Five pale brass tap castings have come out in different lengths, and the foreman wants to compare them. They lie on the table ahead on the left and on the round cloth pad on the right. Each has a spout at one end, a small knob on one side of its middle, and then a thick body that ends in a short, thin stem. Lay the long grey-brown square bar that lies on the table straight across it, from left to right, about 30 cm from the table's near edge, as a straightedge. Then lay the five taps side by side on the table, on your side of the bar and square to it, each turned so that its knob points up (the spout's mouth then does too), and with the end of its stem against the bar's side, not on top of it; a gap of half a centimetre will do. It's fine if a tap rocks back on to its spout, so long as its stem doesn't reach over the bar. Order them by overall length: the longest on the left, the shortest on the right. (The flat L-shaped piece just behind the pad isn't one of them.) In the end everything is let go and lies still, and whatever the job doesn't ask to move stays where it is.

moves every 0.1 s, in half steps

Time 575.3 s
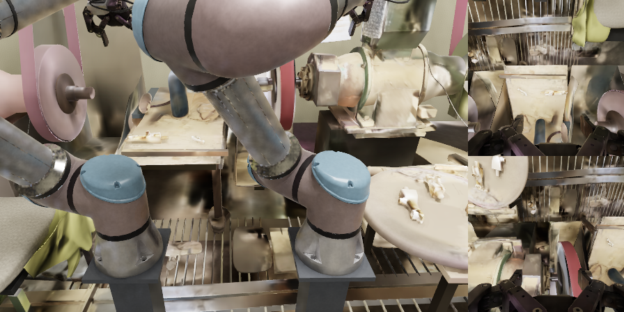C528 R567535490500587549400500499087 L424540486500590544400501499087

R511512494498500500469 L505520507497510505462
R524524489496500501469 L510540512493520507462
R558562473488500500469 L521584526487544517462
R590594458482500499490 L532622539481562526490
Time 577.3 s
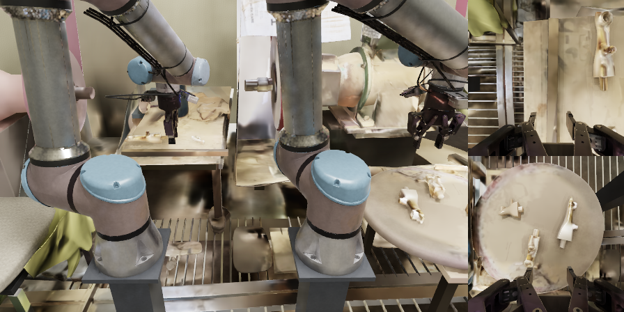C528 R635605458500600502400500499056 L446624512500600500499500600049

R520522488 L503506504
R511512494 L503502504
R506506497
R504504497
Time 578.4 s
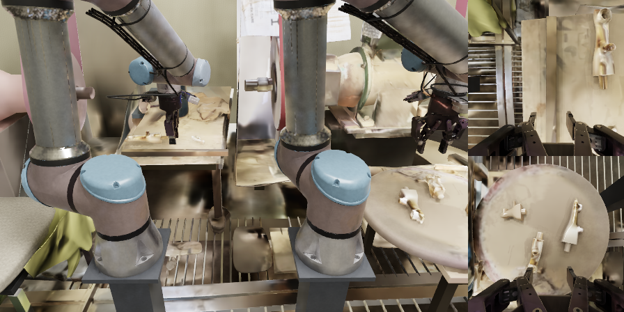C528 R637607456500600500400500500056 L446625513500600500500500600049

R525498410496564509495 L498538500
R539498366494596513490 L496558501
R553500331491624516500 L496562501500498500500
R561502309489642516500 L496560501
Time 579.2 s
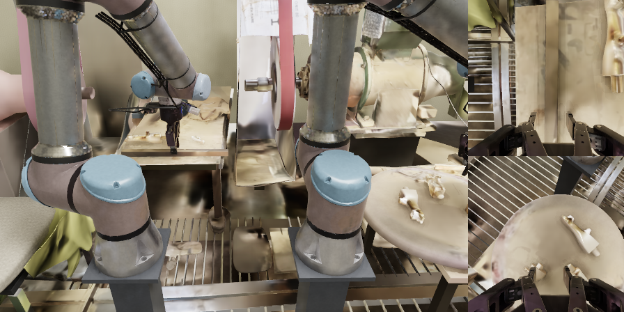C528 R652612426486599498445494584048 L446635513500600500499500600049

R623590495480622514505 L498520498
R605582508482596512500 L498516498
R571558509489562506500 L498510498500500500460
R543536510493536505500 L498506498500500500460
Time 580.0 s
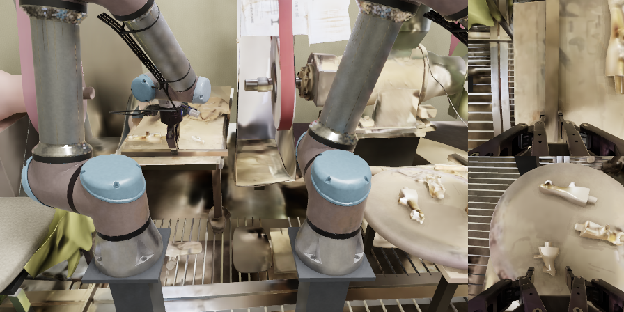C528 R667623426479598498492500600052 L446637513500600500499500600021

R502500502 L498500498500500500479
L498500498500500500479
L498500498500500500479
hold
R500506500 L495480497500498500490
R500514500 L495458495500496500490
R500532500500496500500 L486420490500480500490
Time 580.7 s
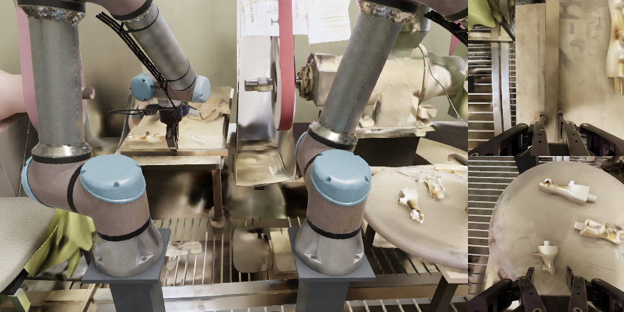C528 R668624426480598498492500600052 L445635513500600500499500600021

R498548500 L479386488500464500490
R496552501500494502500 L466376484500428500490
R496548499 L457376480500398500490
R496540499 L460402504500374500490
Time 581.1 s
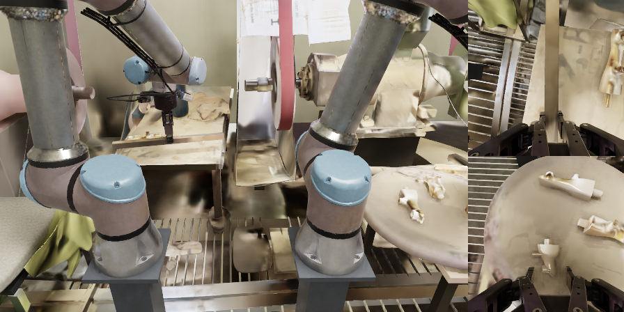C528 R668629426480598498490500599052 L442622511500600500473500596021

R496532499 L467430529500360500490
R496526499 L478462567500348500490
R498522498 L488484598500340500490
R498520500 L496502617500340500490
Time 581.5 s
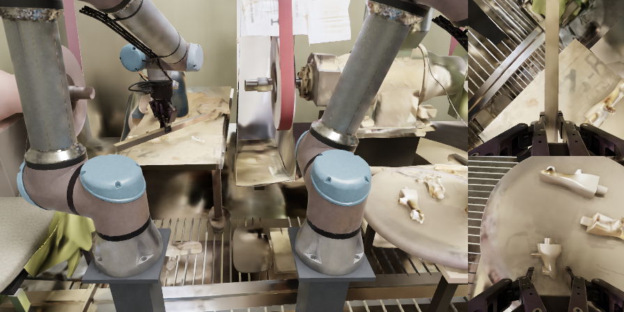C528 R668632426479598498489500599052 L439615517500600500422500563021

R498518500 L500510626500340500490
R498518500 L501514634500338500490
R496518499 L502518638500336500490
R496516499 L503518642500332500490
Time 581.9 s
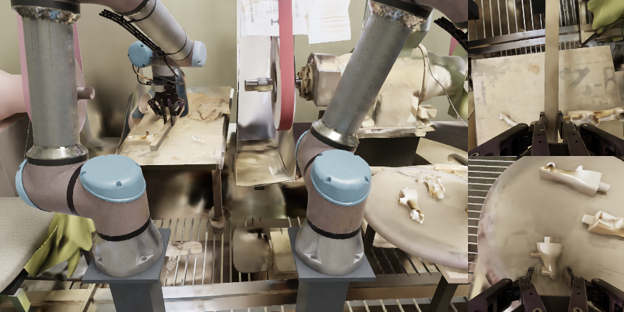C528 R668634426479598498489500599052 L439617533500600500400500500021

R496514499 L503520644500330500490
R496510499500500500460 L505520642500334500490
R498506498500500500460 L504518638500336500490
R498502498500500500460 L504518638500336500490
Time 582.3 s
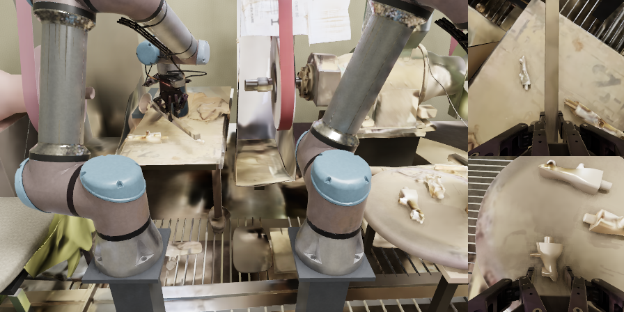C528 R668635426480598498489500599047 L440619550500600500424500436021

L504520640500336500490
R498500498500500500460 L502528628500350500490
R498500498500500500471 L502536618500366500490
R498500500500500500476 L501554591500400500490
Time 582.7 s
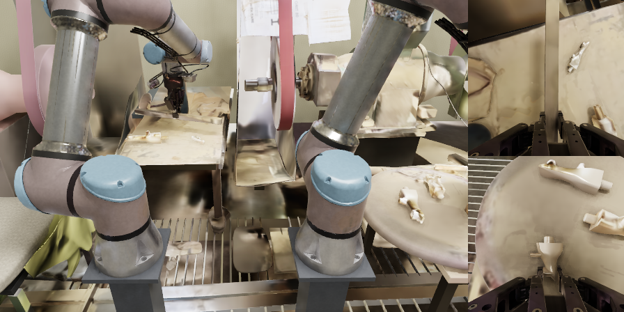C528 R668635426480598498489500599023 L440623566500600500477500403021

R498498500500500500476 L501570571500430500490
R500498500500500500476 L500572545500458500490
L501570528500476500490
L501554516500488500490
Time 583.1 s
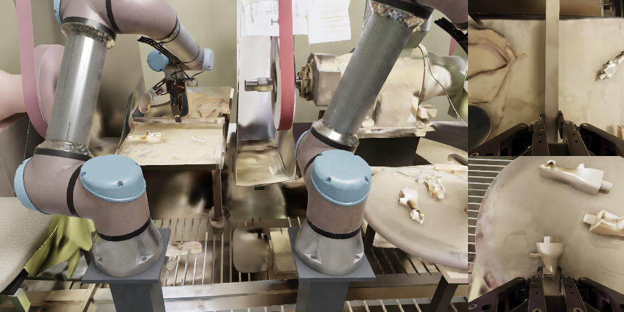C528 R668635426480598498489500599023 L440631572500600499499499400021

L500540508
L499524506
L499514504
L500508502
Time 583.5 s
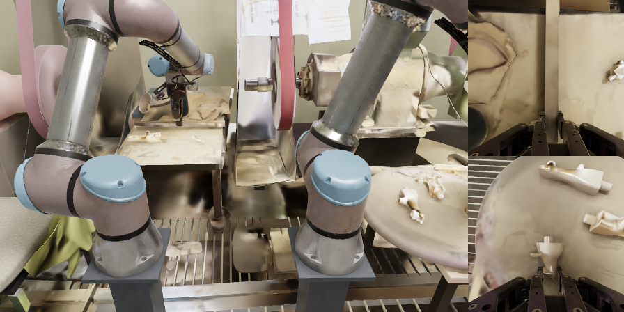C528 R667635426479598498489500599023 L440635573500600499501499400021

hold
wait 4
R492482502
R487462505500498502490
R460432514505486503490 L500502500
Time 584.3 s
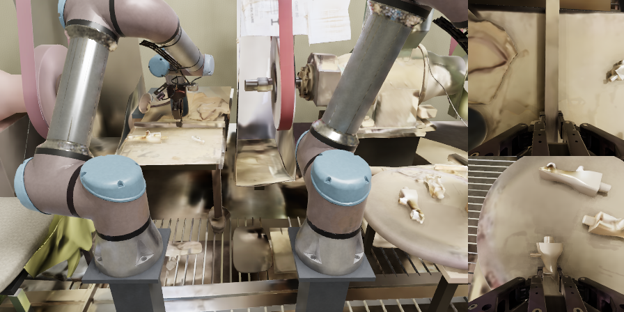C528 R667633426479598498489500599023 L440635573500600499501499400021

R435408523507476507490 L500504500
R389410540516448511490 L500508500
R347420554521424516490 L500512500
R311440565528400519490 L500510500
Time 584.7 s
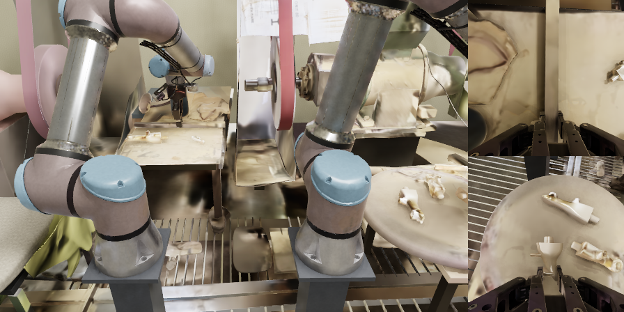C528 R656623430476597499471494595023 L441636573500600500501500400021

R288454573535384522490 L500508500
R274464576539376523490 L500504500500500498520
R268468577543372524490 L500502498500500498520
R270472577546374526490 L500500498500500500520
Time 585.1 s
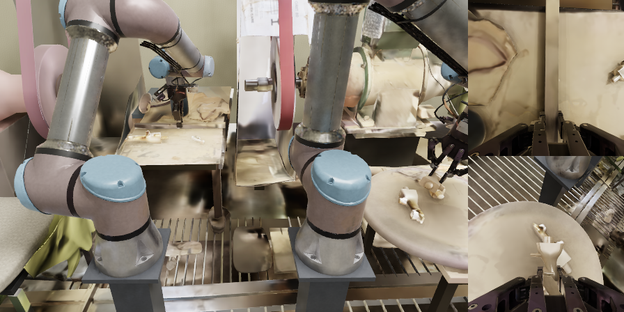C528 R630617440468595499430477567023 L441636573500600499501499400021

R274474574548378525490 L498498498500500500520
R272474574552378525490 L498486498500500500520
R270474575556378524490 L498474498500500500505
R266472577559378523490 L497442496500496500500
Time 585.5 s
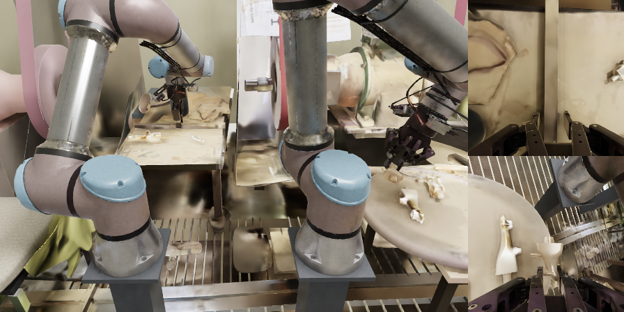C528 R603614449459591500410459518023 L440635573500600499501499400041

R264472578562378525490 L498414492500494498500
R262472578566380524490 L496398466498470490500
R262472576568380526490 L492390438497446482500
R268472573570384523490 L487394399492410471512
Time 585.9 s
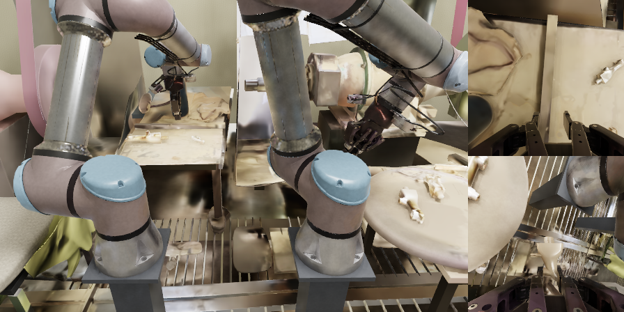C528 R575610459450586500420454461023 L440625570504600499512499401041

R273472570572388523490 L483400367487384464512
R273472570574390523490 L480404341480360457512
R271472570576390524490 L477404327473346452512
R268470573580392523490 L476406321462342450506
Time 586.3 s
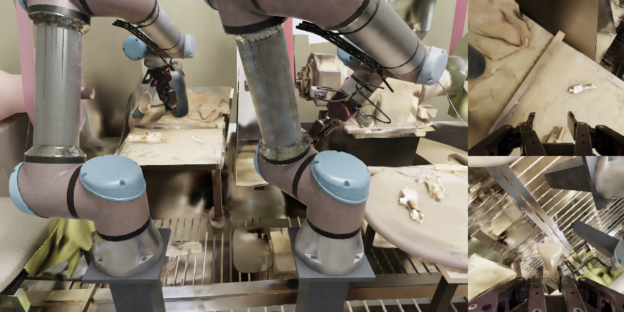C528 R549607468442581501453467418023 L437613552522598499560486422052

R264470574584392525490 L477408319456344449500
R264470574588394524490 L478410323447350449500
R262470574590396523490 L479412327444356450500
R268476573590400523490 L482426355449380457500
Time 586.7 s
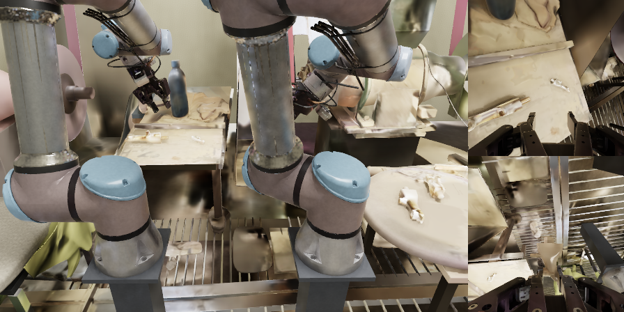C528 R521603478434575501497499400023 L434602531542591501588459477052

R275482572590404523490 L485440381454402464500
R279492577592408523490 L491460420469436475500
R279500579596410522490 L494476450481460483500
R278508583598412522490 L497486474490480492500
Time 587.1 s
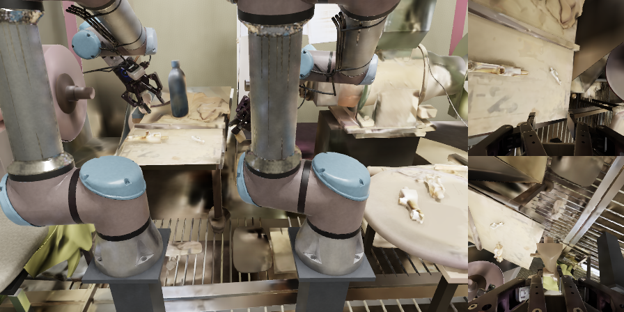C528 R495602488427568501533537413023 L433596520552585503584448512052

R274512584602412521490 L499492486495490495500
R274516586604414523490 L499496494
R272518587606416522490 L499498496
R281518581604422521490
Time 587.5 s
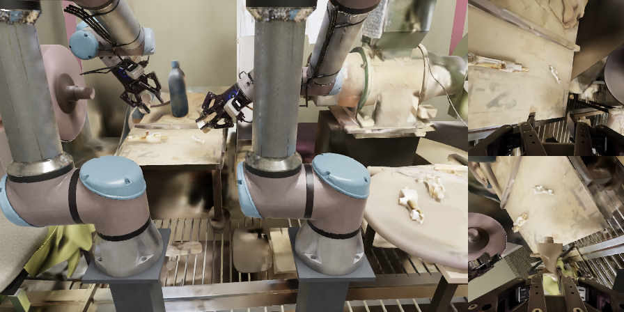C528 R468604499421561502553571453023 L433596518554584503583446515052

R291518577600428522490
R325516562585440518490
R355514550570452515490
R402510533547468509490
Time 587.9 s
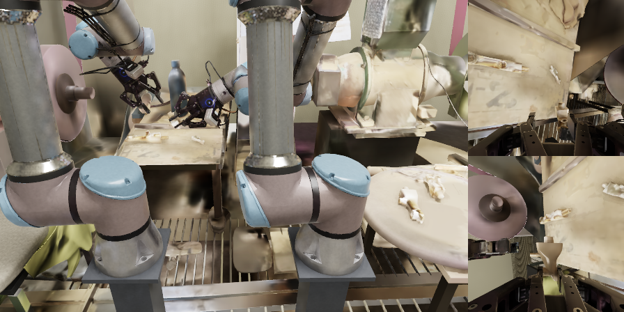C528 R446605508416554502554584497023 L433596518554584503583446516052

R438508518528480507490
R467504508515488503490
R482502503507494503490
R492502502
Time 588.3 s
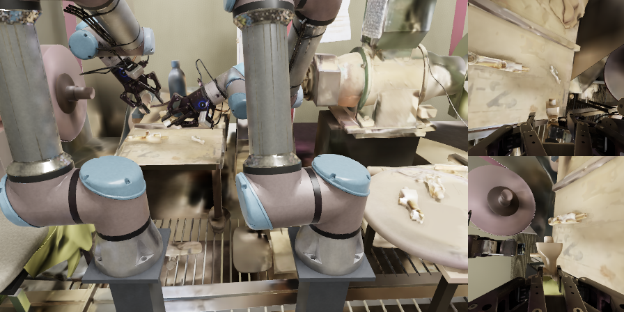C528 R441606510415552501552585508023 L433596518554584503583446515052

R496502499
hold
hold
hold
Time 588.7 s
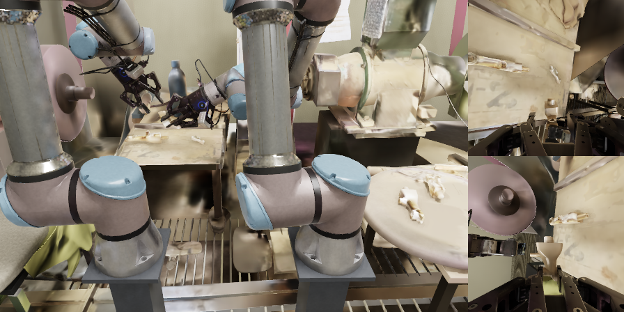C528 R440606510414552501551585509023 L433596518554584503583446515052

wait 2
L511514502498498500500
L521528502498496500500
L533548504498494500500
L545566503498492500500
L541562502498492500500
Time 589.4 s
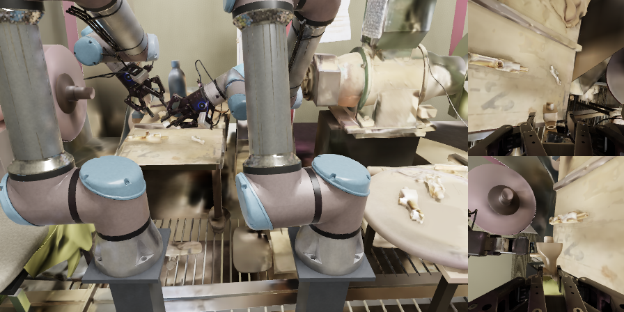C528 R440606509414552501551585508023 L436600519554584504583447517052

L537554501
L524540499
L516526499
L510516498500500500460
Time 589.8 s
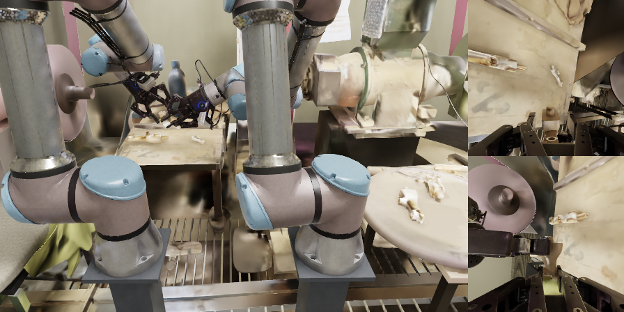C528 R441606509414552501552585508023 L440606519553584505582447519052

L504508499500500500460
L502504498500500500460
hold
L500500498500500500460
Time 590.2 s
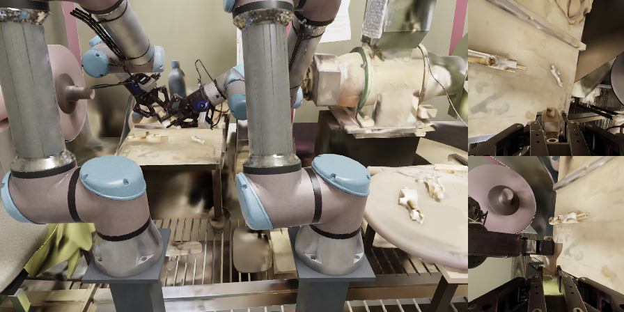C528 R441606509414552501552585508023 L440606519553584505583447519029

L500500498500500500469
L500500498498500500471
L500500498498500500471
R500500500500500500520 L500500498498500500471
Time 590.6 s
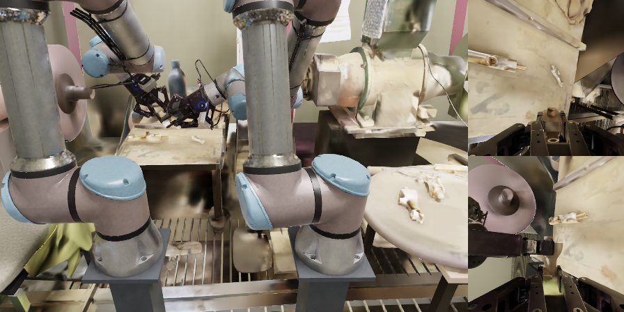C528 R441606509414552501552585508023 L440606519553585505583447519028

R500498500500500500520
R500498502500500500520
R502498502500500500520
R515492501500500500519
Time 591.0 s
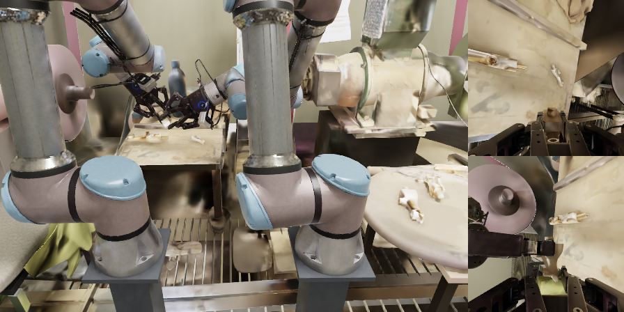C528 R441606510414552501552585508041 L440606519553585504583447519028

R527484501
R553470498500500498500
R578458493
R614454478499500484500 L512504518503502506490
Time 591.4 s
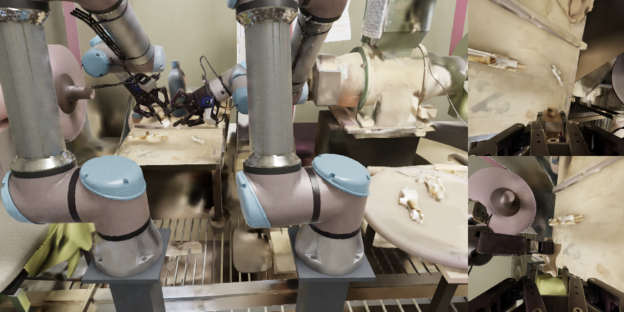C528 R446603510415552501552585508043 L440606519553585504583447519028

R645454462499502472500 L521512535507502513490
R676464440497502454500 L553530584512506530490
R698474419496504438500 L577546628519510547490
R708482407497504429500 L598558660522514561490
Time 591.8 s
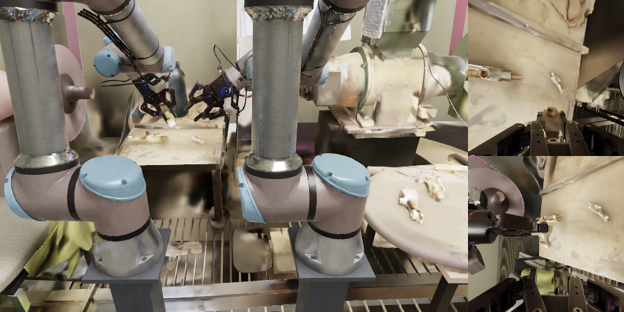C528 R466598504425566502566575507043 L445610527543590506589456515028

R713486400496504425500 L612564682525514568490
R716488395495504423500 L621568693528516572490
R722488394495504422500 L624572698528516572490
R726488391495504420500 L608578669524514561490
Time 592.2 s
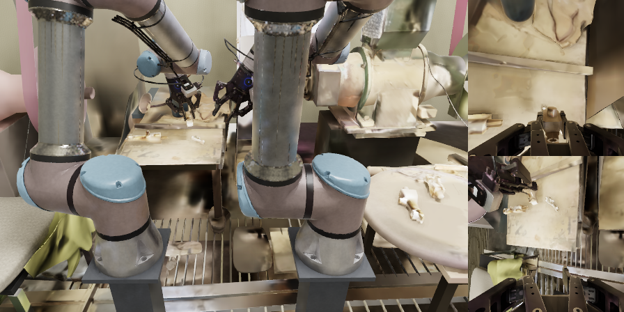C528 R492596493449586502586551505043 L458618550516598514598483506028

R730486391494506418500 L590582638520510549490
R722486394495506420500 L562582592514508532490
R713486400495506422500 L540578558510504519490
R679488415496504436500 L522562530506502509490
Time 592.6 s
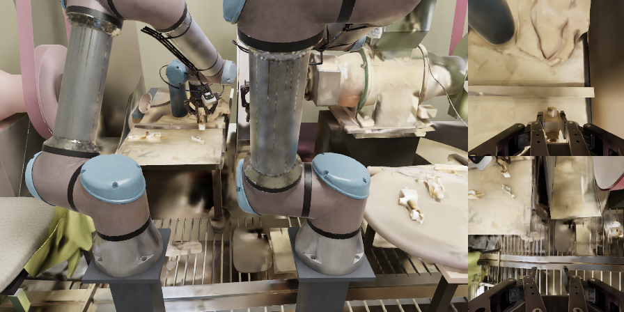C528 R519594481481598501598519502043 L467628563501598520600499502028

R648490431496504446500 L511546516
R599494452497502464500 L505528507
R561496470498502478500 L503516504
R532498484498500488500 L500508502
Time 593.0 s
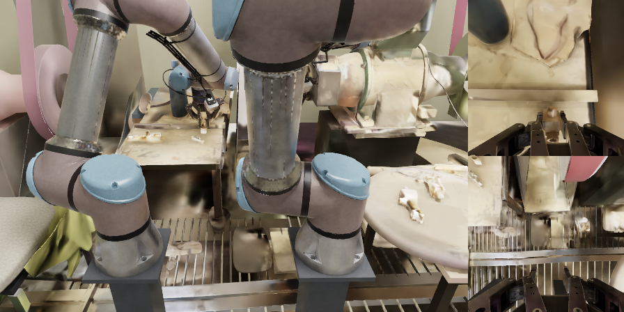C528 R533593474498600500600502501043 L468632564500598521600500501028

R515500491 L500506500
R507502495
R504502497
hold
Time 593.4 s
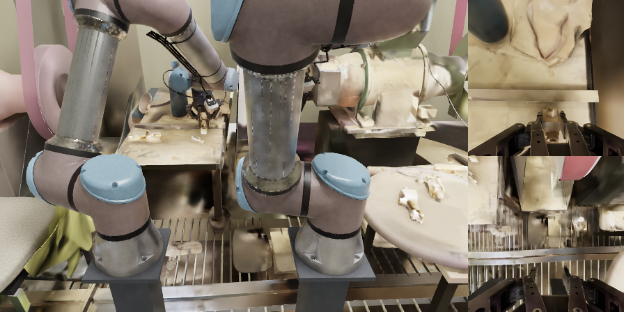C528 R534593473500600500600500501043 L468633564500598521600500501028

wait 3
L499498504
L500500508498502500490
L500502510
L498502511
L498506509
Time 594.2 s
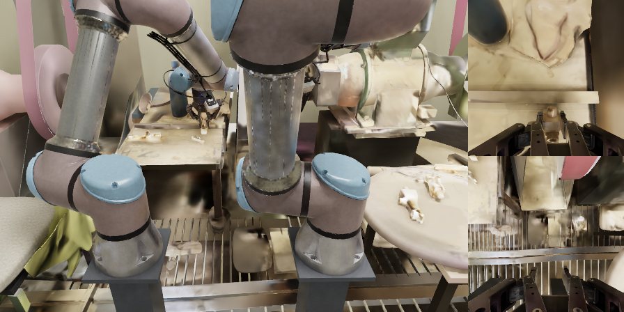C528 R534593473500600500600500501043 L468633565500598521600500501028

L497508507
L499506504
L498504502
L498500502500500500514
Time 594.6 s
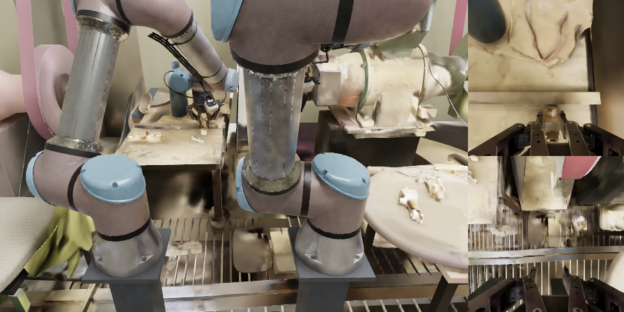C528 R534593473500600500600500501043 L468634565500598520600500500028

L498498502502500500512
L498498502502500500512
L498496500500500500512
L498486498500500500512
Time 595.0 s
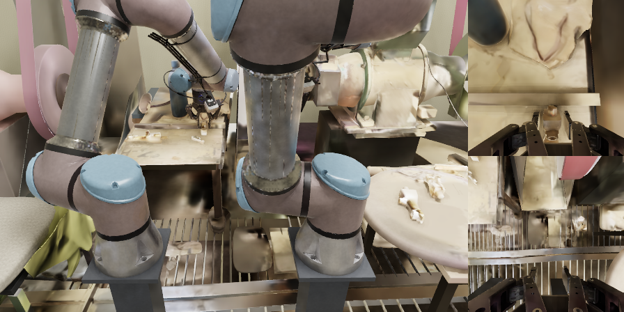C528 R534593473500600500600500501043 L468634566500598521600500500040

L500474498
L499448496500504502500
L500426498500508502500
L498426490497536507500
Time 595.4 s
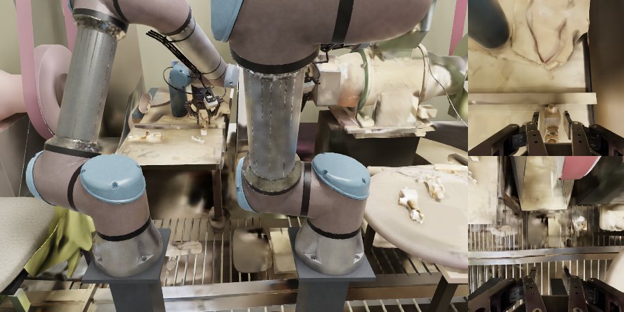C528 R534593473500600500600500501043 L468629566500598521600500499040

L497432482494562513500
L493452473491594518513
L489470465490618522513
L488482460488638523513
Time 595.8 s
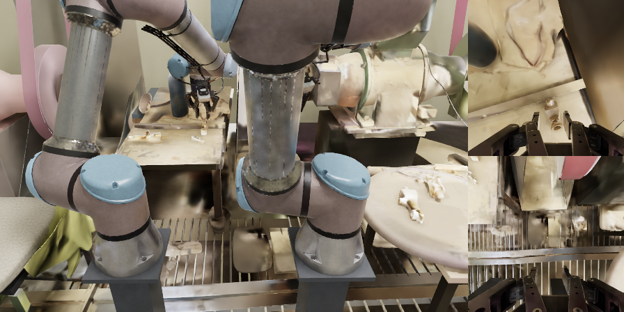C528 R534593473500600500600500501043 L467623563500598518593507465043

L487492456488650523513
L485498452488654523507
L485500452488656521500
L485500452487658519500
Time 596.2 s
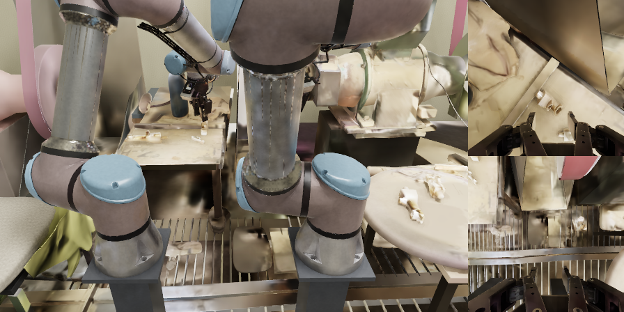C528 R534593473500600500600500501043 L465622558500599513553511416053

L484500450487662517500
L487500452487660515500
L487500452488658512500
L487502452488660510500
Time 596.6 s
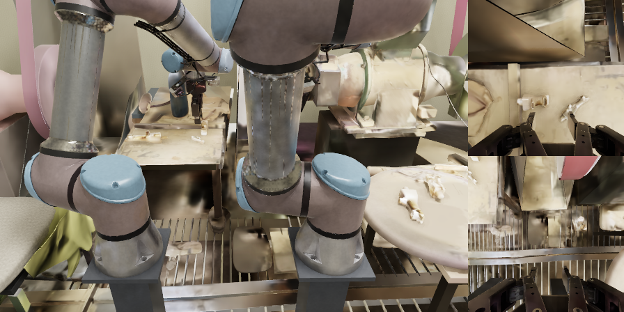C528 R534593473500600500600500501043 L463622553500600508497508400053

L484502450487662509500
L485508452487652507500
L485512454489638504500
L489518461491606504500
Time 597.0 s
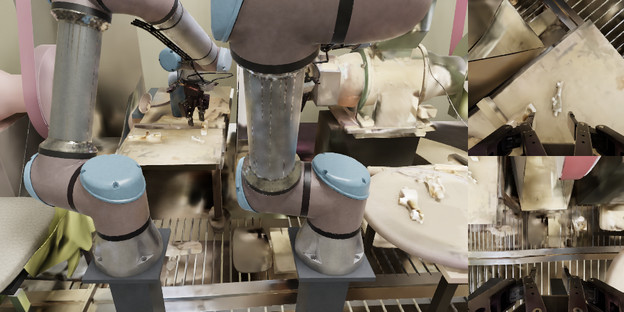C528 R534593473500600500600500501043 L461623547500600502432502427053

L490522469494578501500
L494518479496548501500
L497514486498528500500
L499506494498514500500
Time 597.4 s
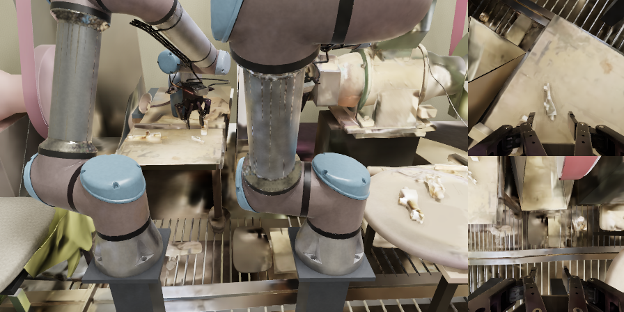C528 R534593473500600500600500501043 L461625544500600500416500446053

L499504496500508500500
hold
hold
hold
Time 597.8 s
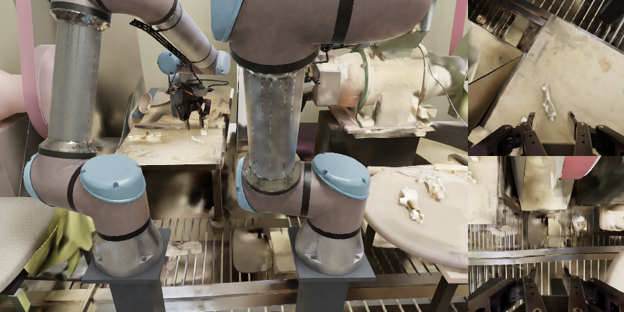C528 R534593473500600500600500501043 L460626544500600500414500449053

hold
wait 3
L500506502500498500500
L500516502500496500500
L500536502500492500500
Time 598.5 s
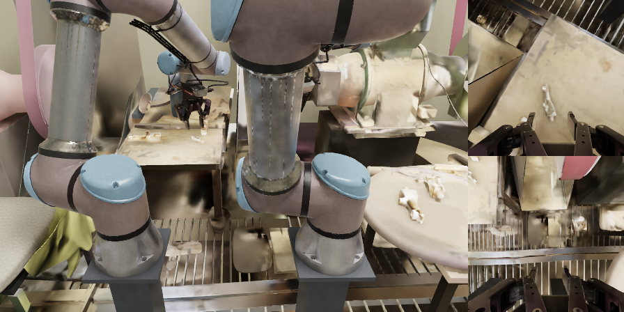C528 R534593473500600500600500501043 L460626544500600500414500448053

L498556502498490500500
L498562502498490500500
L498564502498490500500
L498552502498492500500
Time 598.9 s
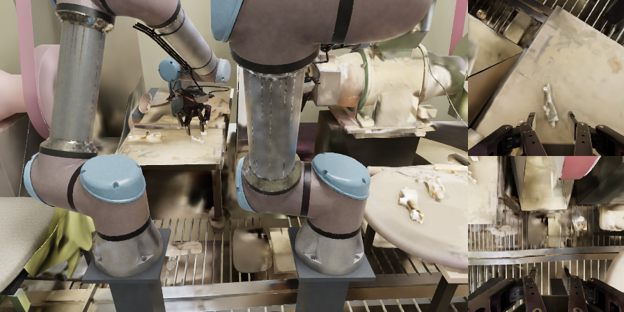C528 R534593473500600500600500501043 L461632544500600500416500445053

L498542500
L498534500
L498528500
L498522498
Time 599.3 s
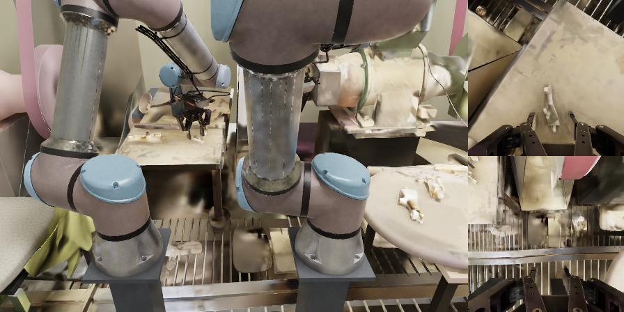C528 R534593473500600500600500501043 L460636544500600500417500444053

L498516498
L498510498500500500460
L498506498500500500460
L498504500500500500460
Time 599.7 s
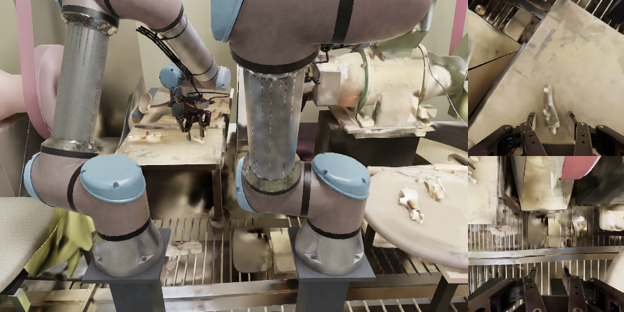C528 R534593473500600500600500501043 L460637544500600500417500443049

hold
L500502500500500500460
L500500500500500500469
L500500500500500500470
